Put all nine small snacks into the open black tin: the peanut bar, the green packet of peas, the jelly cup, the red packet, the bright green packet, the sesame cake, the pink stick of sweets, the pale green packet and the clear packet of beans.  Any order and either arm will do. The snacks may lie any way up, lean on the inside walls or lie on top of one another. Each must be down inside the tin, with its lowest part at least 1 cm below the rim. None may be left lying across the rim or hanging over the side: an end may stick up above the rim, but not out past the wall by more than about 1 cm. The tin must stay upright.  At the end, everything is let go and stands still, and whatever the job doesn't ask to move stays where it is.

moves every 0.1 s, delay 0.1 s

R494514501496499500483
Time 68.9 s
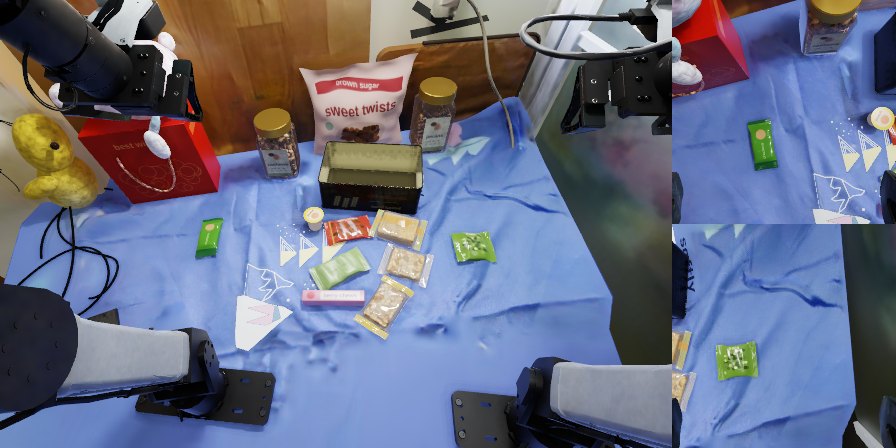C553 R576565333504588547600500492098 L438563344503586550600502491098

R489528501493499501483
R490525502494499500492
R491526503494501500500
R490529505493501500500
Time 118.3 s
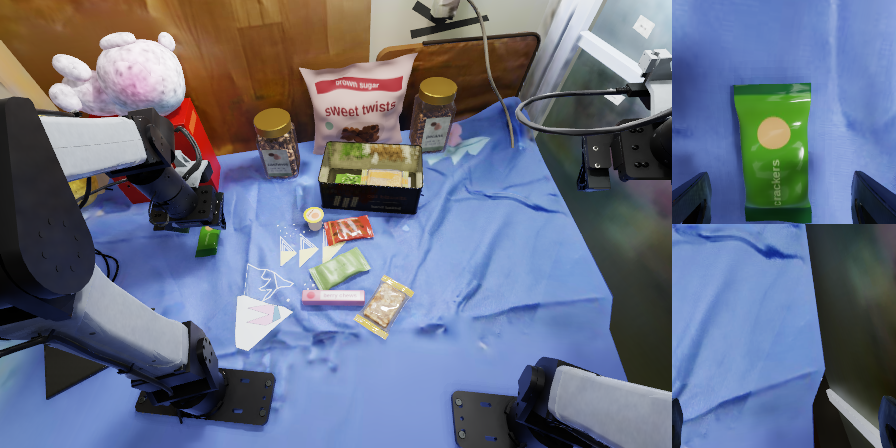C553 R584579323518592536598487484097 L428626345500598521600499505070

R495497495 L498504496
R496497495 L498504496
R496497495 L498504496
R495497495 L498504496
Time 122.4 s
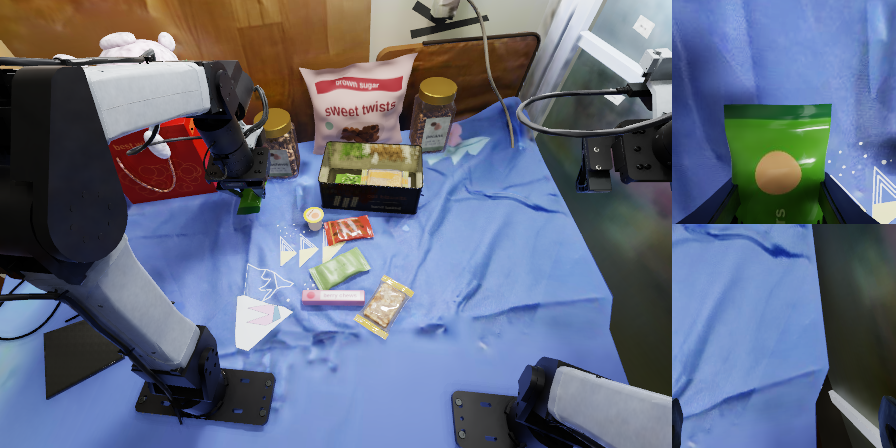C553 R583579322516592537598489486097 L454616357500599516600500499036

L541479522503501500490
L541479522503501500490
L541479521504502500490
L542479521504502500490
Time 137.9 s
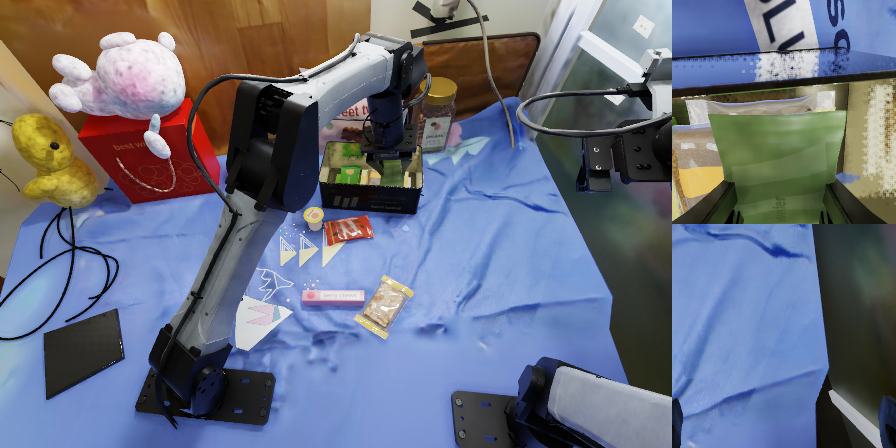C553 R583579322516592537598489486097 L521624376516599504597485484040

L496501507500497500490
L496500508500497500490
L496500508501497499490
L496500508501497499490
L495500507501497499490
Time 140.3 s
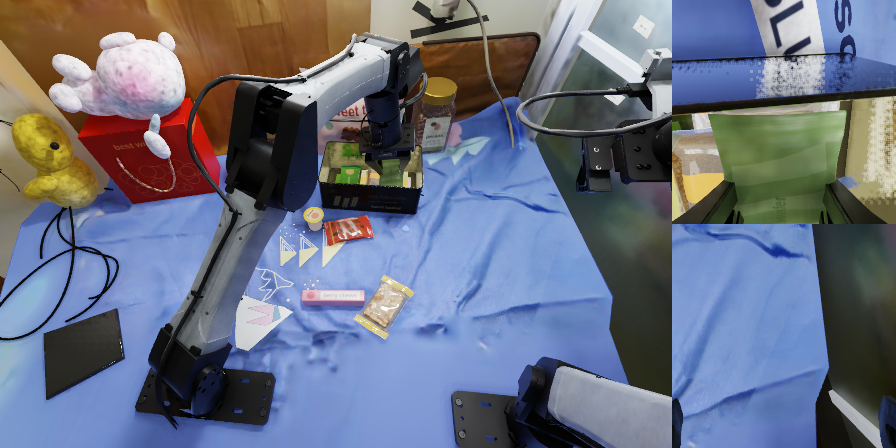C553 R583579322516592537598489486097 L521624377517598503598483486040

L499499503
L499499503
L499499503501499501514
L499499503501499501513
L500499503501500501511
hold
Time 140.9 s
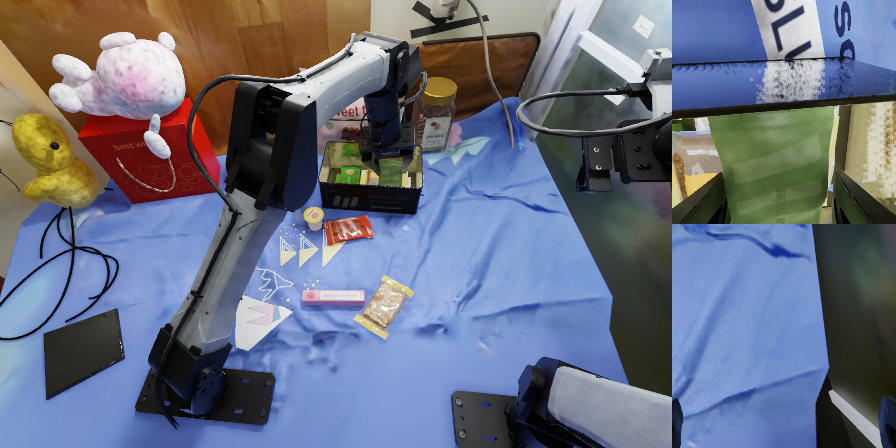C553 R583579322516592537598489486097 L521624377518598504598483487052

hold
hold
L497475498503502497500
L496450496506504493500
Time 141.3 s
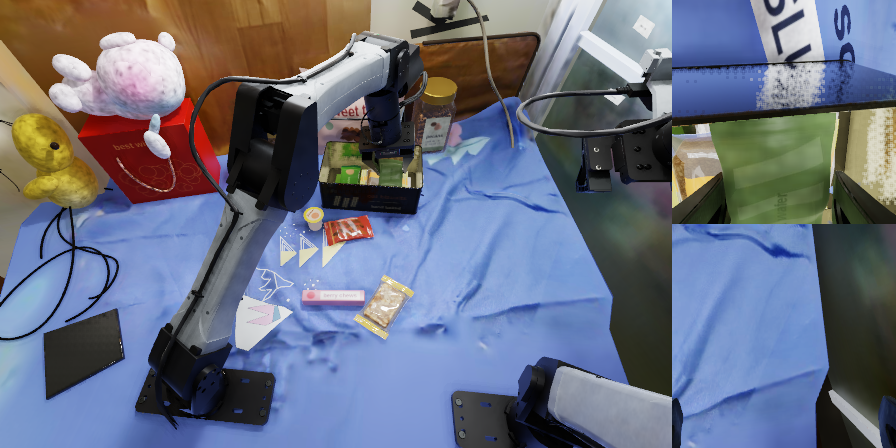C553 R583579322516592537598489486097 L521624377517598504598483487052

L489447489505512494500
L484447482504519494500
L482460478506525494510
L481472476507527493510
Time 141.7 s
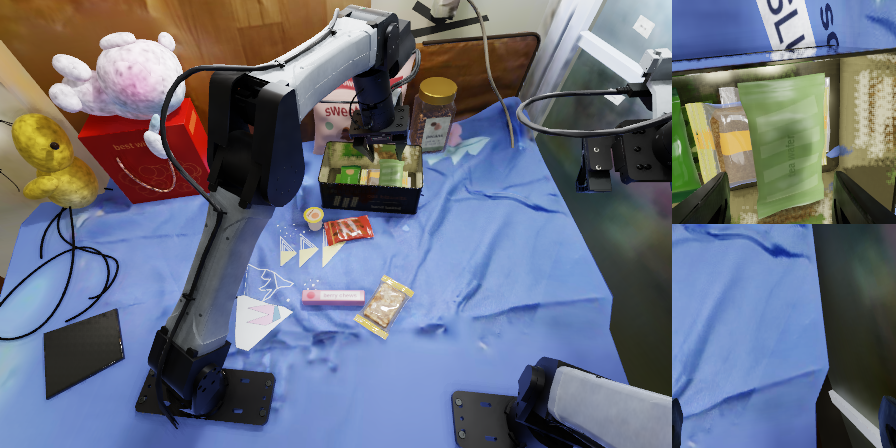C553 R583579322516592537598489486097 L516613376521598506596481478054

L479479473508529493505
L477481470509529492500
L476484469510530492500
L476487467510530492500
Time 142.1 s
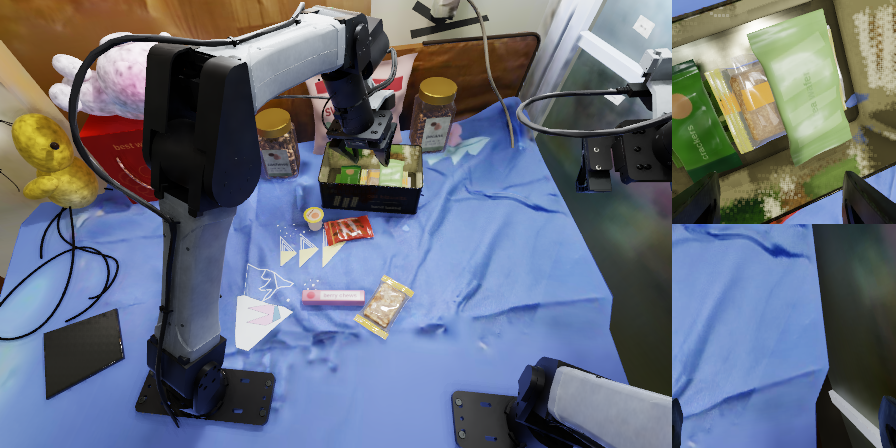C553 R583579322516592537598489486097 L508610369527596507586479454061

L476490467510530492500
L476492467511530492500
L477496468512530492500
L478498468512530492500
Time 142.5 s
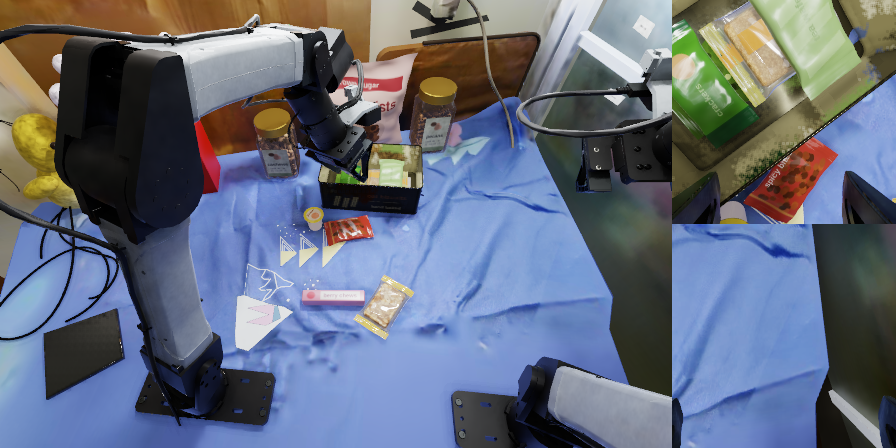C553 R583579322516592537598489486097 L499609361534594508571480433061

L480503468513530492500
L481507469513530492500
L485514470514530493500
L490519473514530492500
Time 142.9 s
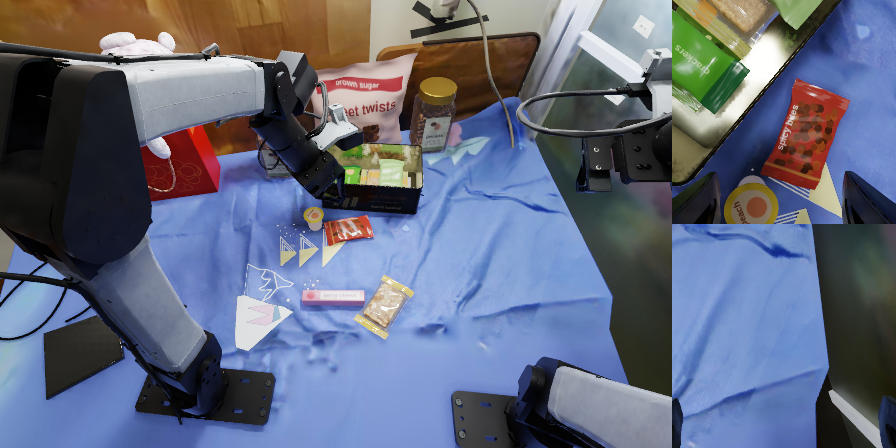C553 R583579322516592537598489486097 L490613353541591510551486415061

L500521478512527493500
L507519482509523494500
L511515486507519494500
L511514486505516495500
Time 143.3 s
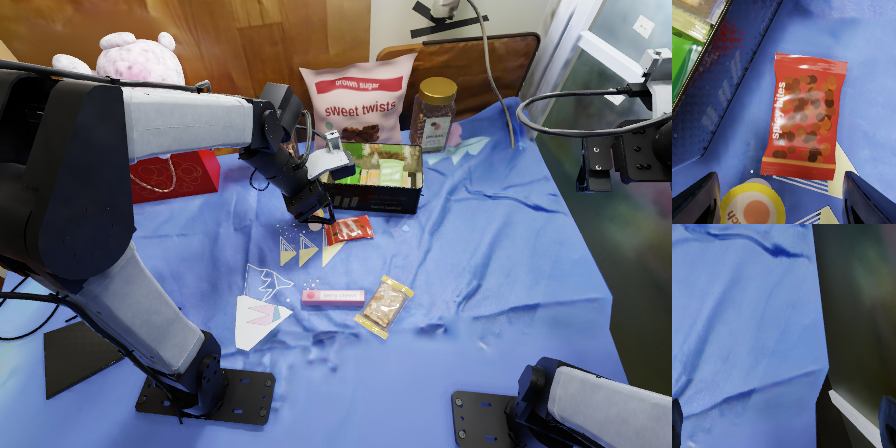C553 R583579322516592537598489486097 L488620350546588510533494406061

L510512486502512495500
L510512487500509496500
L510511489500506496500
L511510489499505496500
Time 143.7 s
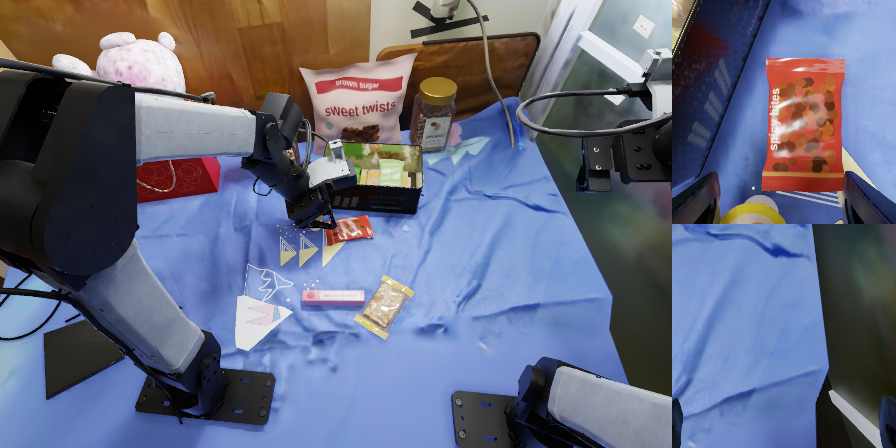C553 R583579322516592537598489486097 L489624350549586512524500403061

L512510487498505497500
L513510487498504497500
L512510488498504497500
L509509487497503497500
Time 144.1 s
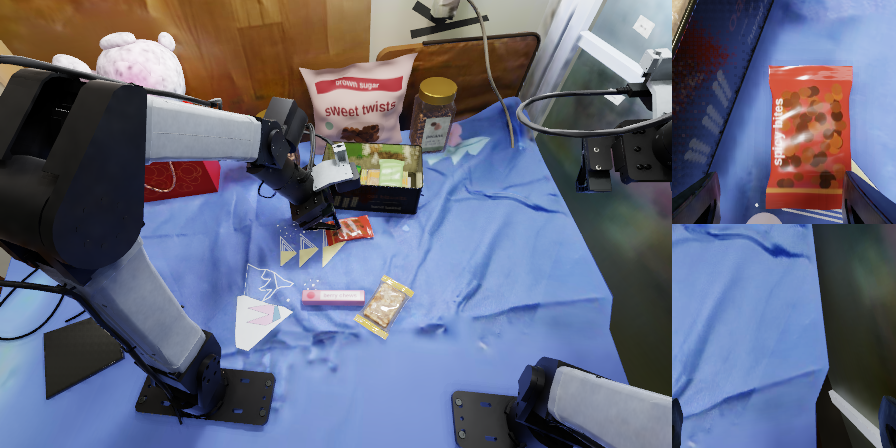C553 R583579322516592537598489486097 L491626351550585513522501402061

L507507487497503497500
L507505486497503497500
L507503486497503497500
L507503486497503497500
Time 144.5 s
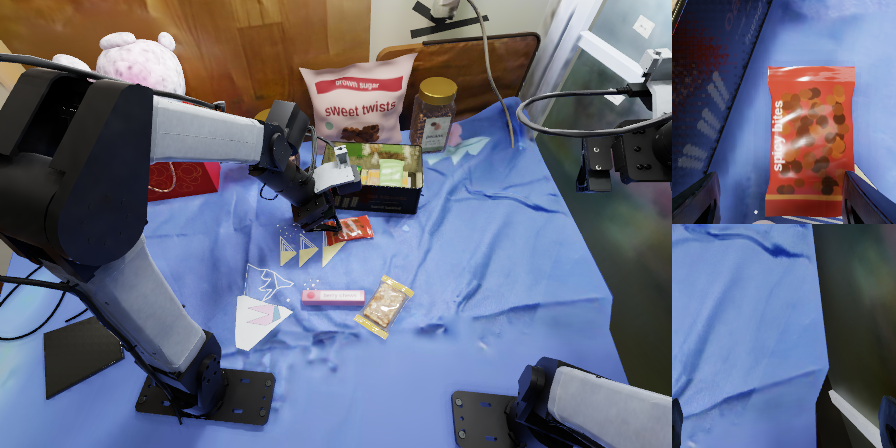C553 R583579322516592537598489486097 L491627351551585513522502402061

L507503487497503497500
L507503487497503497500
L507503487497503497500
L507503487497503497500
L507503487497503497500
L506502489498502498500
L504500493
L502499497
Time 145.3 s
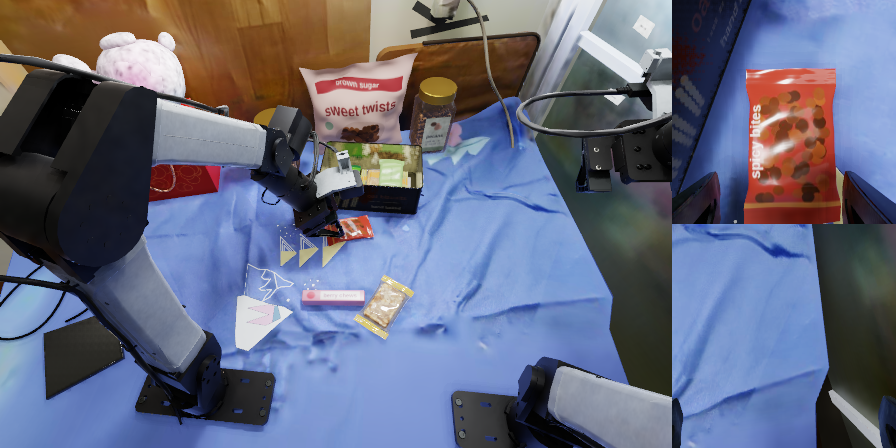C553 R583579322516592537598489486097 L493628348552585509520499402061

L501498499
L501498499
L501498499
L501498499
L501497499
L500497500
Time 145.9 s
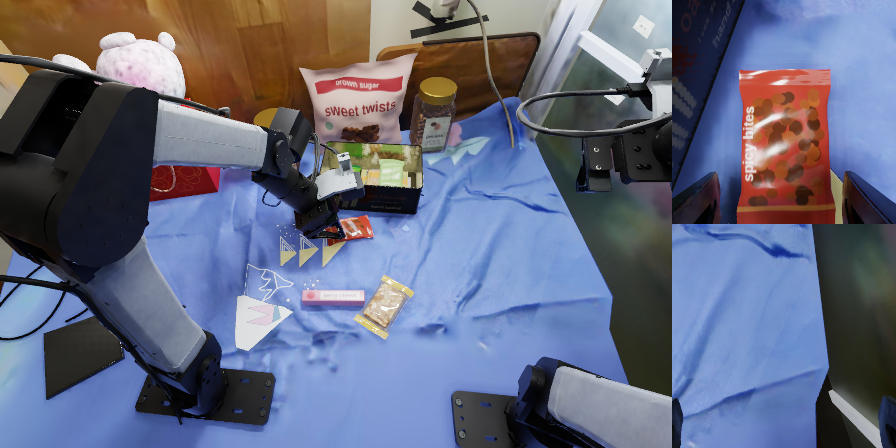C553 R583579322516592537598489486097 L493629347552585509520498402061

L500497500
L500497501
L500497501
L500497501
L500497501
L500497501
L504497502
L508498503502501499500
L511505502
L511512501500500500500
L509519498
L506524497496499502500
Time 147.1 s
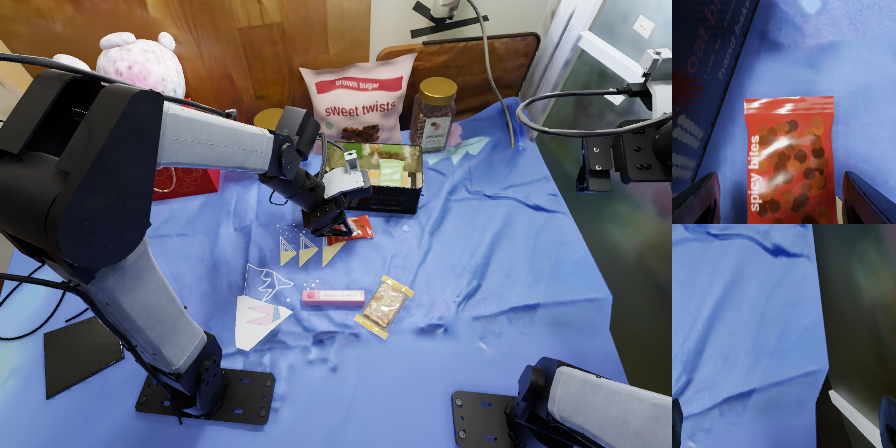C553 R583579322516592537598489486097 L497628349555583512518502402061

L503522498496499503500
L502519498497499503500
L500515499498499503500
L499513499498499503500
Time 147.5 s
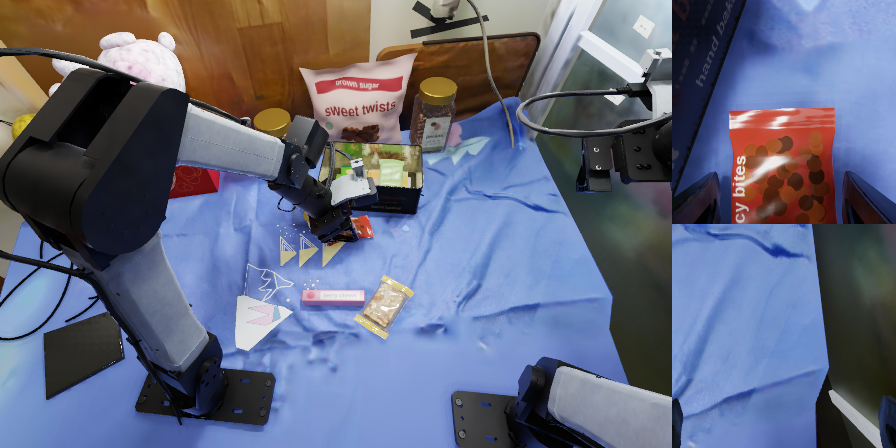C553 R583579322516592537598489486097 L500633348555583510518500402061

L497511500498499503460
L497510500498499503460
L497509500499499503460
L497509500499499503460
